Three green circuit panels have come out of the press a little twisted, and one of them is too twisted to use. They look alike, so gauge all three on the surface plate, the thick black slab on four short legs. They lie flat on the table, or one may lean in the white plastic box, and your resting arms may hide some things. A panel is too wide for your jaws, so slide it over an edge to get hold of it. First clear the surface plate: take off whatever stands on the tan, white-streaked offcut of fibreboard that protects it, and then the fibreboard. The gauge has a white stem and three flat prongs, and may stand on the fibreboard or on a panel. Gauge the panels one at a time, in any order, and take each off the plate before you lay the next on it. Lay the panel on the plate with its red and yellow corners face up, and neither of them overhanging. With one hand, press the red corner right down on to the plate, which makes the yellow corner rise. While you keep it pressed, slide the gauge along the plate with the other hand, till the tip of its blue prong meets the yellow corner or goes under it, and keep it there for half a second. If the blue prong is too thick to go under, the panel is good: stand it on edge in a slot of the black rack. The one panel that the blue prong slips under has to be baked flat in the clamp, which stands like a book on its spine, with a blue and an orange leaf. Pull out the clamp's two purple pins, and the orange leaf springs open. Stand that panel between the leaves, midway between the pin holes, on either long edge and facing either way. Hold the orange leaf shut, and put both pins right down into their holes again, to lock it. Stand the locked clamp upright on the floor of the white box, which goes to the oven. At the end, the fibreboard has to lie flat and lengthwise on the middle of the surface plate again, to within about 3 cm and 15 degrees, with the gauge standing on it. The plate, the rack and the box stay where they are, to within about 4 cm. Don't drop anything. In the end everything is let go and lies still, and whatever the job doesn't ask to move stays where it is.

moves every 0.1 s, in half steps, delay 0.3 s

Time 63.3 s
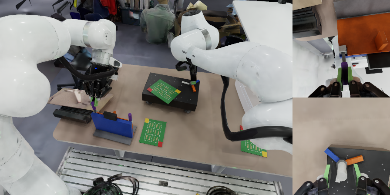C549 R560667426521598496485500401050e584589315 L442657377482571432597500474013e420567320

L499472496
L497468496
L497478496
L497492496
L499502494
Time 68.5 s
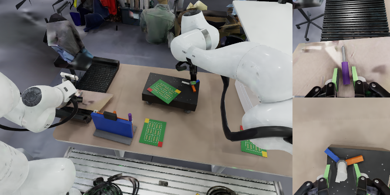C549 R560667426521598496485500401050e584589315 L407688412508577563599499488030e407564302

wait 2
L501458494
L504414489
L537396491496508513510
L578410493494518522510e395538357
L627434494493526528507e428530422
L626450500493524530500
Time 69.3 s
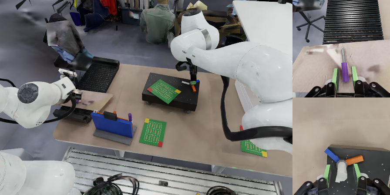C549 R560667426521598496485500401050e584589315 L408679412508577564599501486031e403564293

L619470506496524531500
L625468503498526531500
L623468493504528534500
L620476487509530535500
L623486481517532533500
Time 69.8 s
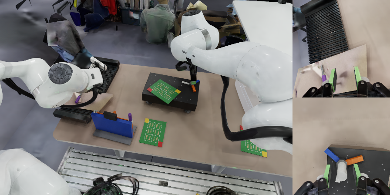C549 R560667426521598496485500401050e584589315 L439664411502580559589525462040e391568278

L622486479521532533500
L621492471527534534500
L620496467529536533500e556492514
L621500465533538532500e558494517
L618502465533536532500
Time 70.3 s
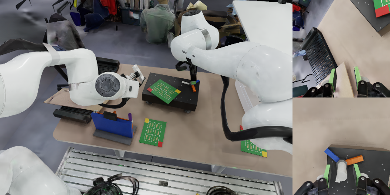C549 R560667426521598496485500401050e584589315 L472660405498572569560556443040e401565285

L622500466534536530500
L625500464532538530500
L623498464532540530500
L622498466532538530500
L572498482519522517500
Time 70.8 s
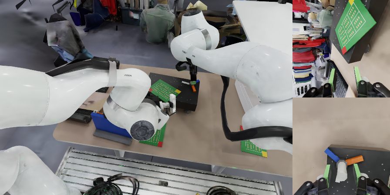C549 R560667426521598496485500401050e584589315 L504661394507551586517584449040e414563291

L520496500507504503500
L492488512
L498490502
L502496500
L500496502
